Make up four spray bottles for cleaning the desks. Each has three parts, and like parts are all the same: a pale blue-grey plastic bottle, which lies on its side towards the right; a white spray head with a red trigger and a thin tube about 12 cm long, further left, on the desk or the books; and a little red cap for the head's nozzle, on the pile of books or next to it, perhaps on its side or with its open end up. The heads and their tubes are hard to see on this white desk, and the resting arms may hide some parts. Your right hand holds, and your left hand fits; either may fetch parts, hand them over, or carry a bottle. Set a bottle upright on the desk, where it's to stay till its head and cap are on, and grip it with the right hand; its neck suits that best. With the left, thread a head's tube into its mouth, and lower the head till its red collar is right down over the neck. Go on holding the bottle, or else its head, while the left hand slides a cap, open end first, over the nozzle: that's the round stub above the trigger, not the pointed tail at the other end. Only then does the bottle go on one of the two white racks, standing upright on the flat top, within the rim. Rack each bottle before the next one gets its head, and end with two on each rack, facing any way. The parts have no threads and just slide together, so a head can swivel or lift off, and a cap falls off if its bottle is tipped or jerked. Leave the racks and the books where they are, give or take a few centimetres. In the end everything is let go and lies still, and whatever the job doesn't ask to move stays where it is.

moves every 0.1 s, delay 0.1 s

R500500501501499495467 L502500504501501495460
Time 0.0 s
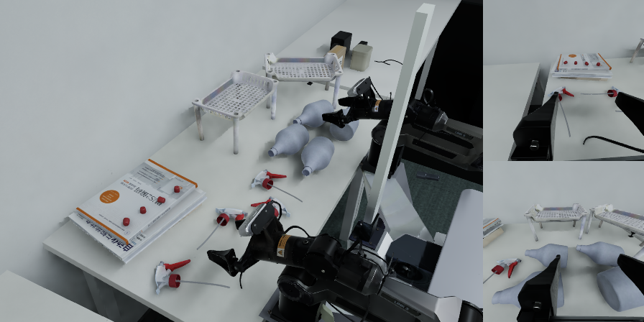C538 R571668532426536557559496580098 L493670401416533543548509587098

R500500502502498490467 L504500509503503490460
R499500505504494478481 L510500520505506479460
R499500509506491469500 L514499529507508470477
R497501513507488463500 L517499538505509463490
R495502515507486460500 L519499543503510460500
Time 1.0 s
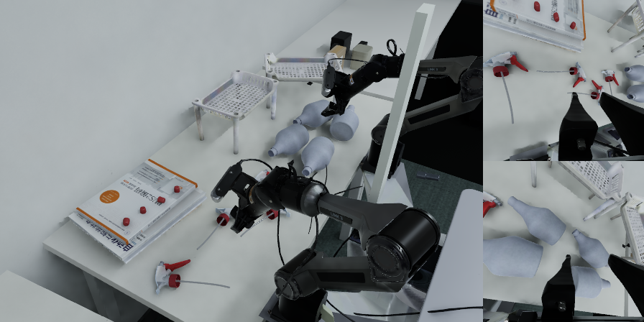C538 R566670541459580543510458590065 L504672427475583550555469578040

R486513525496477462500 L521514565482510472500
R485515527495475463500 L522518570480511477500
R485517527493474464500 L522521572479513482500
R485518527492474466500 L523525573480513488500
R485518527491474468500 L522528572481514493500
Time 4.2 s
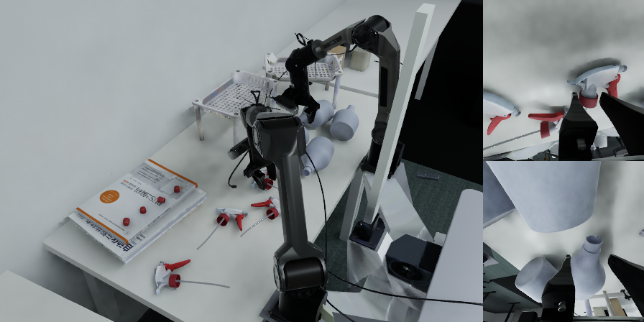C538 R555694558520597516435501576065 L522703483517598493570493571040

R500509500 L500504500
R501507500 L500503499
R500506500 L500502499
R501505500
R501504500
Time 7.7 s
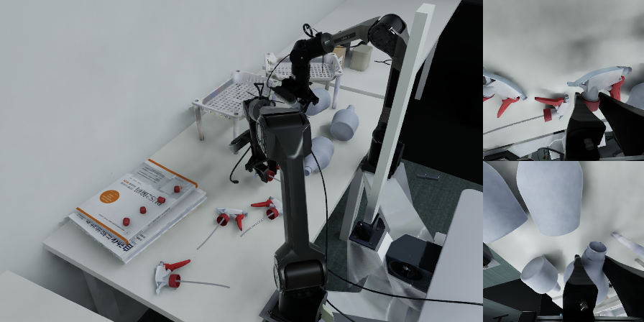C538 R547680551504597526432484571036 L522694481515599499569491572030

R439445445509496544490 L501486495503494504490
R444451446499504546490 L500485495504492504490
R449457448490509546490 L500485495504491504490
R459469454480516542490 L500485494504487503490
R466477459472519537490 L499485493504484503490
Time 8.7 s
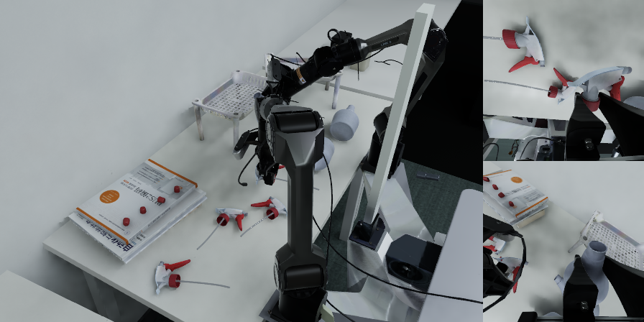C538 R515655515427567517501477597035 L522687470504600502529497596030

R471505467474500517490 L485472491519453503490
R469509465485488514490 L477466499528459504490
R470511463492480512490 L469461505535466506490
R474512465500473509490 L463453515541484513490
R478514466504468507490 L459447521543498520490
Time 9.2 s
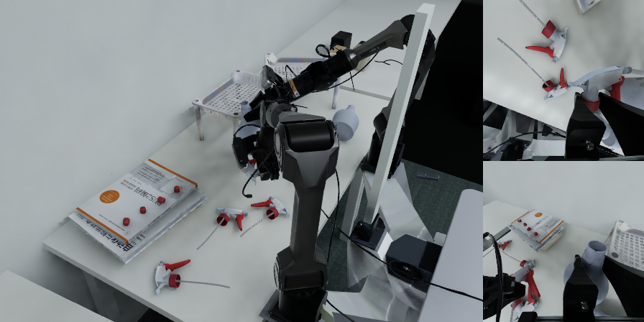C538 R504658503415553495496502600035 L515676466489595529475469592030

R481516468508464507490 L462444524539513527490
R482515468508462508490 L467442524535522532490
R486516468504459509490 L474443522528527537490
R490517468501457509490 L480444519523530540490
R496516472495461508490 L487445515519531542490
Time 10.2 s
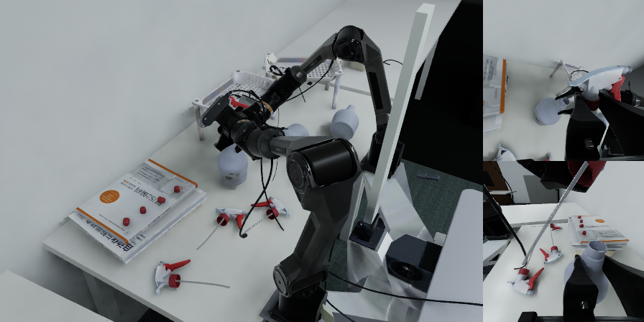C538 R495672485442535426421496561035 L495642479477533592574445539030

R503513497496496501490 L508439494517529544490
R502512498497497501490 L509439491518529544490
R501508499497498501490 L510457498516523535490
R501505499497499500490 L510475506512517526490
R501504500 L508495518508510514490
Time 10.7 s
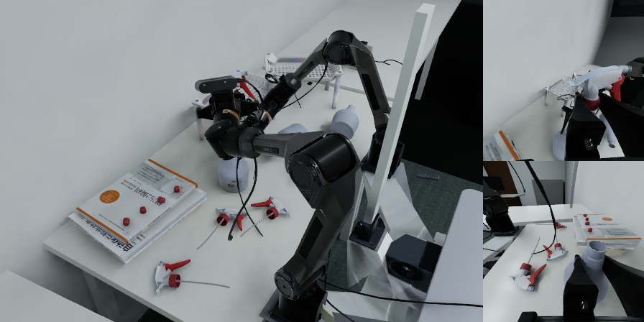C538 R496677484446533423418497557035 L496625478501509600599490500030

R501506500 L506505527506505507490
R501505500 L506505525505502503490
R501505500 L504500519505501502490
R501505500 L501493509505500502490
R501505500 L499489504505499502490
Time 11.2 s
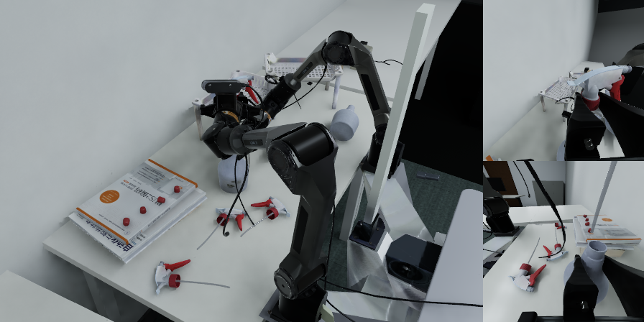C538 R496677484445532422418497557035 L498631487508508599600498492030

R501505500 L499488501504499501490
R501505500 L500488500504500501490
R501505499 L500488500504500501490
R501504499 L500488500504500501490
R501504499 L501489499504500501490
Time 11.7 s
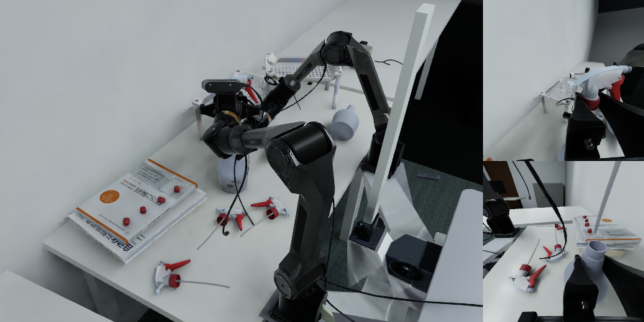C538 R496677485445530422418498557035 L497630488507507599600499493030

R501504499 L501491499503500501490
R501504499 L502493499
R501503500 L503495499
R501503500 L503496499
R501503500 L502497499
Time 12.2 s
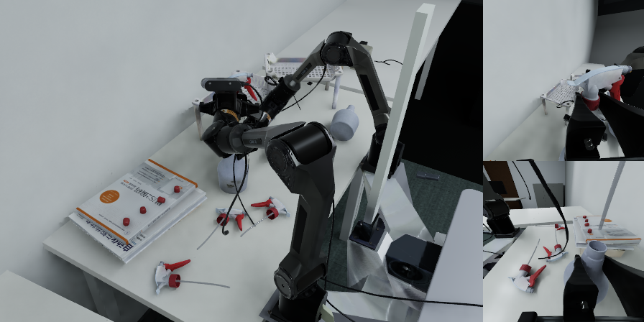C538 R496677485445530422418498557035 L497629488507505600600499493030

R501503500
R501503500
R500503500
R500503500
R501503500 L499503500500500499508
R501503500 L499505500
R500503500 L497511501
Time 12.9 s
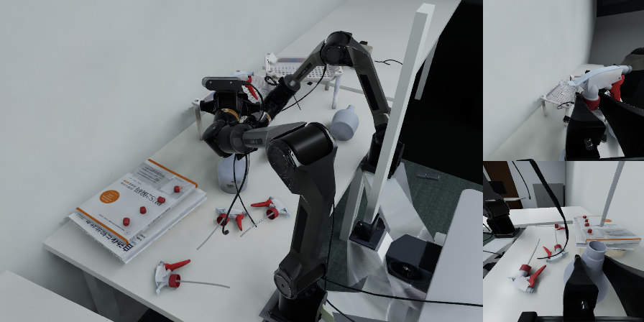C538 R496677485445530422418498557035 L498628488507504600600500493031

R500503500 L495518502
R500503500 L494526502
R501503500 L494531502497500498500
R500503500 L494536501
R500503500 L493540500
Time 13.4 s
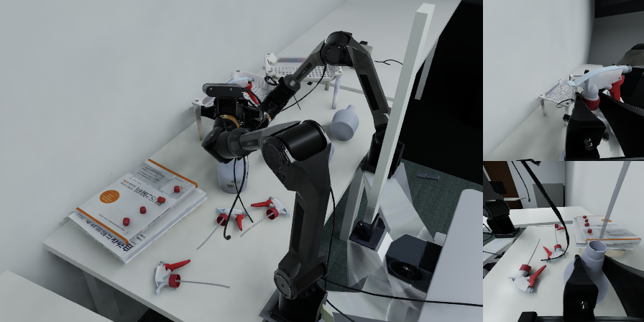C538 R496677485445530422418498557035 L498633488509503600600500491031

R501502500 L492540499
R501503500 L492539499
R500503500 L494532499497499499500
R501503500 L495527498495499500500
R501503500 L496520498489499500500
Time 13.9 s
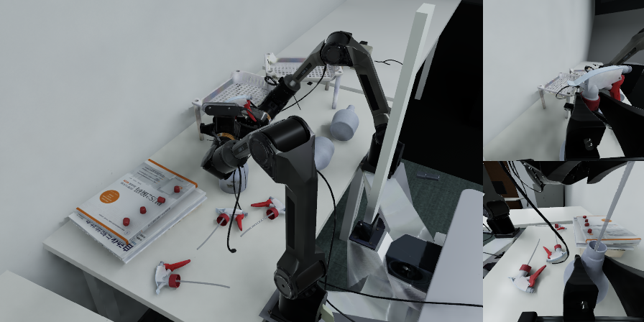C538 R496677485445530422418498557035 L497646489509505599600500491031

R500503500 L497517497483500500500
R500503500 L497516497478499501500
R500502500 L496511497476499502500
R501503500 L495511496476498502500
R501503500 L494511496478498502500
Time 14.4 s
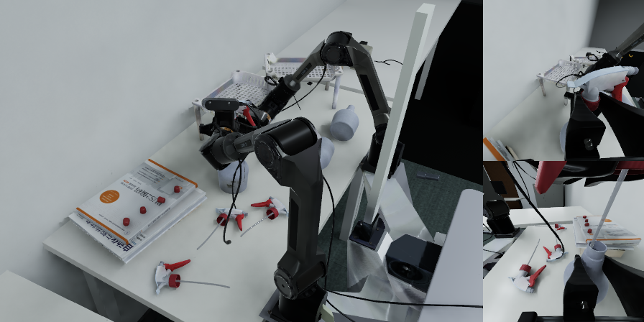C538 R496677484445530422418498557035 L497649488510526596599499490031

R500503501 L493516495486498499500
R500503502 L492522495493497496500
R500502502 L492528495501497493500
R500502502 L492532495505498490500
R500502502 L492530496507498490500
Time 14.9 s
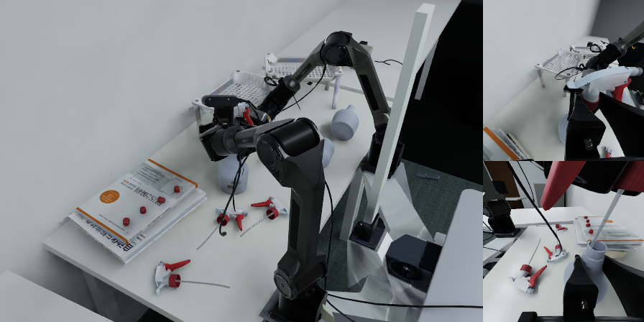C538 R496677484446529421417498556035 L497653487511535593599495490031

R500502502 L493521498506498493500
R500502502 L494516498505498494500
R500501502 L494515498504498495500
L495516497503499494500
L495516497503499494500
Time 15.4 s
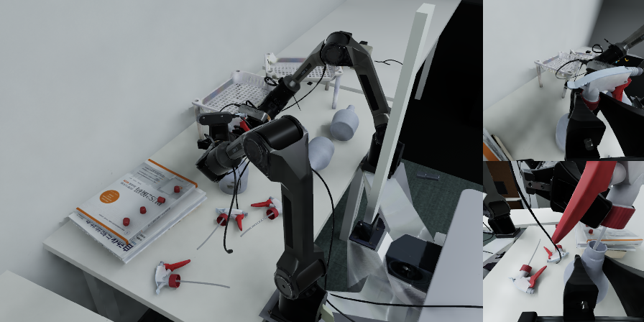C538 R496677484446529421417498556035 L495659487513525596599487490031

L495516497502499494500
L496514497501498495500
L497513497501498496500
L497511497500499497500
L497509498
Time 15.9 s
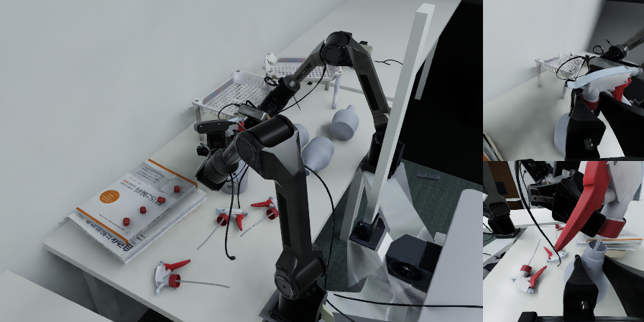C538 R496677484446529421418499557035 L495662487513520597598482491031

L497508498
L497508498
L498508498
L498507498
L499505498
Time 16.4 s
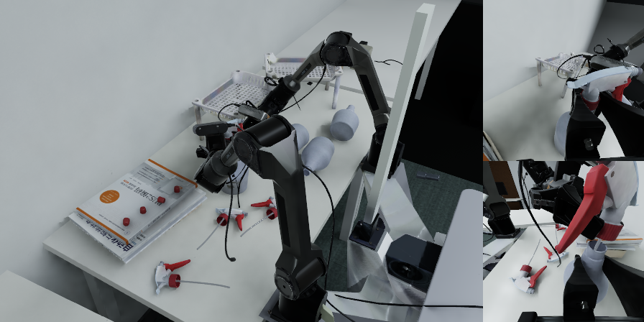C538 R496677484446529421418499557035 L494663487513520597598481491031

L500503499
hold
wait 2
L504500500501500501504
L507500501502499501500
L506500501
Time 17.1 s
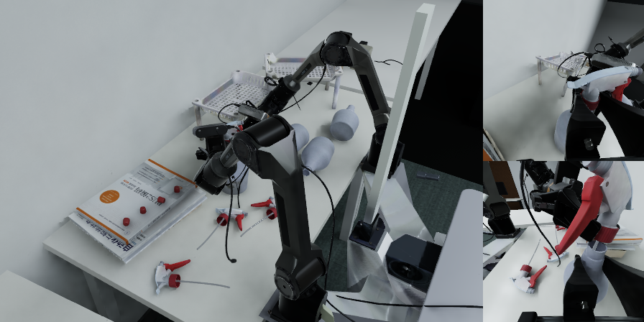C538 R496677484446529421418499557035 L494664486512520597598481492030

L503499501
L503501502
L503503502
L504505502
L504506502
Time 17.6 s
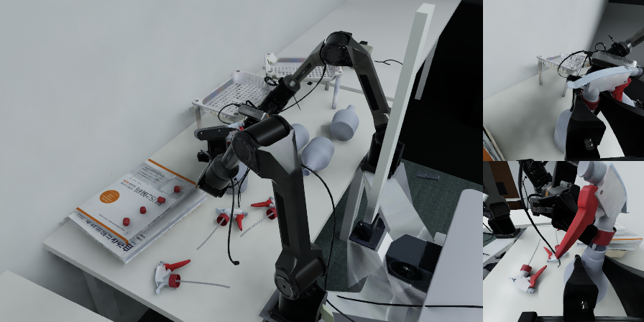C538 R496677484446529421418499557035 L495666486511519598598482493030

L505504503
L506503503
L508503503
L509503503
L509503503
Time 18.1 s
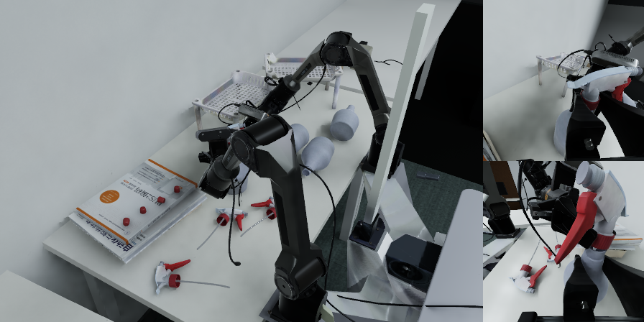C538 R496677484446529421418499557035 L495666487510518598598482493030

L510503502
L509504502
L508504501
L507506501498501501500
L507507501497502502500
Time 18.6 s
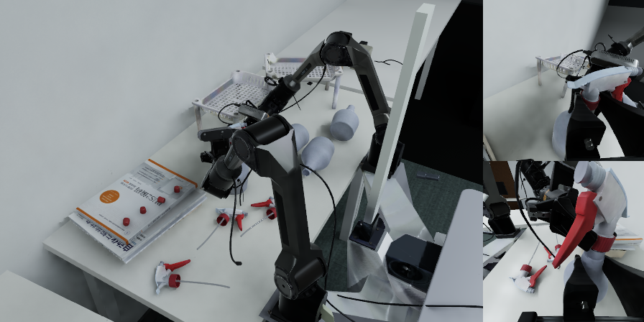C538 R496677484446529421417499556035 L496666487510517598598482494030

L505510500496502507500
L503512500494501510500
L503512500494501509500
L502515500493501510500
L501517499492500511500
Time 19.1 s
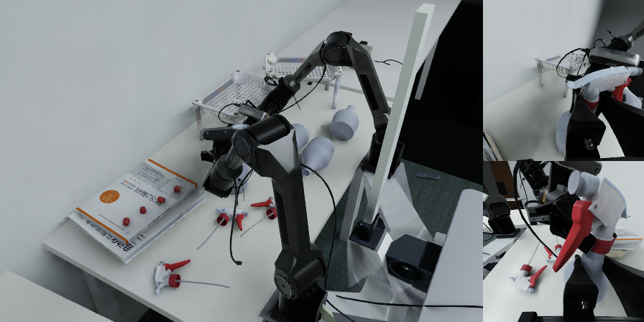C538 R496677484446529421417499556035 L496667487509519598599490493030

L500515499493500512500
L499511498495507508500
L499507498496514504500
L500505499496512502500
L500505499497507500500
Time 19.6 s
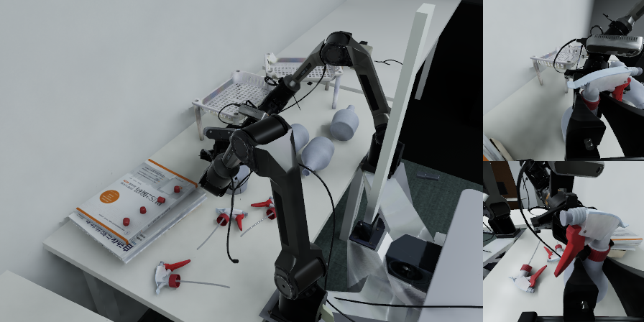C538 R496677484446529421417499556035 L497670487515525596599502484030

L500506499497502499500
L500505499
L500505499
L500505500
L499505500
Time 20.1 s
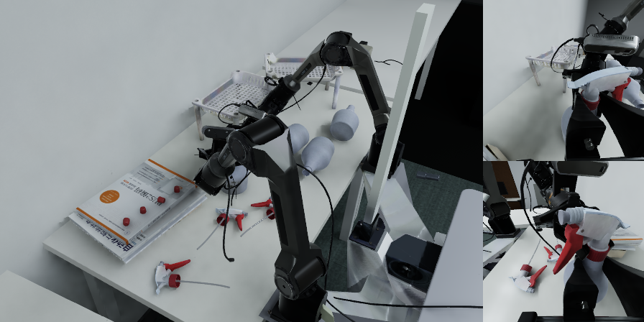C538 R496677484446529421417499556035 L497670487519526595598501480030

L499505500
L499505500
L500505499
L500504500
L499504500
L499504499
L499503499
L500502500
L500502500
L500502500
L500502500
L500502499
L499502499
L499502499
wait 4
L500502500500500500514
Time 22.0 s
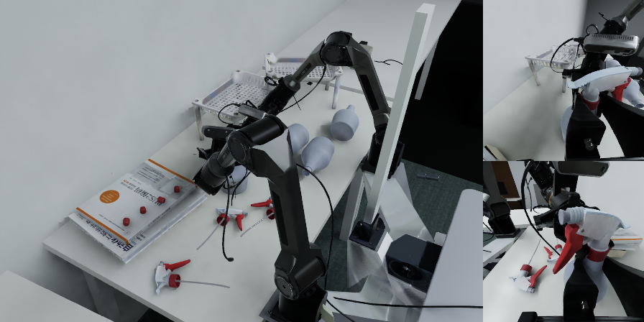C538 R496677484446529421417499556035 L497670487520526595598501480030

L500501500500500500508
L501497500
L502497499
L501496493
L500496486
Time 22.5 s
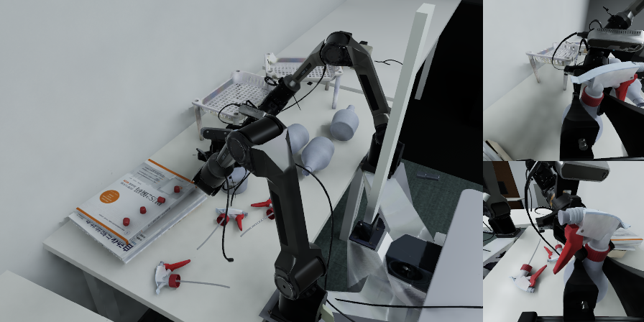C538 R496678484446529421417498556035 L496672487518528594598499481038

L495496474501499503500
L490495465500498506500
L476496468496489513500
L463496475494480518500
L452496478491471518500
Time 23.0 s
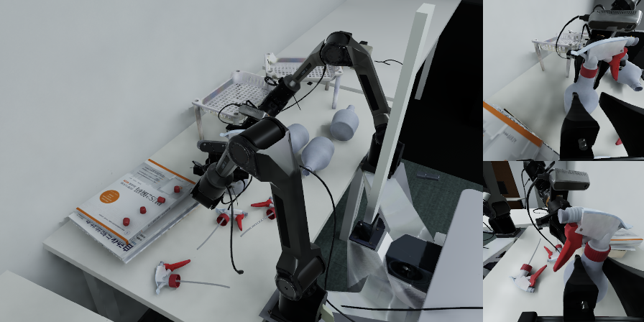C538 R496678484446529421417498556035 L492677475510538592599504488038

L445495477490465515500
L446493474491462507500
L451492473493461501500
L459490474497461493500
L465488475501461489500
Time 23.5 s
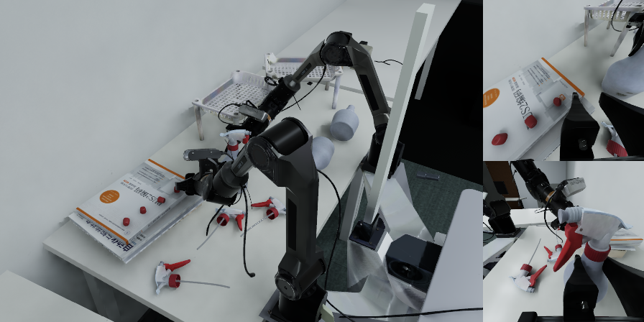C538 R496678484446529421417498556035 L472683461462556573592518534038

L473486480506465486500
L478483486510469487500
L484479497511480493500
L488476505509490500500
L491475509508497504500
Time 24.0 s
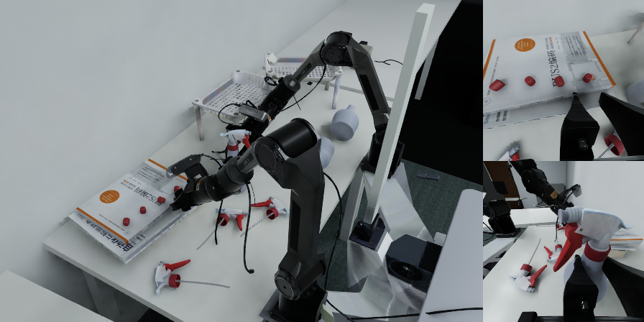C538 R496677484446529421417498556035 L465686451448568552572502570038

L492475511507500506500
L492475511508500506500
L492475511508499505500
L493479509507500505500
L496485507505500503500
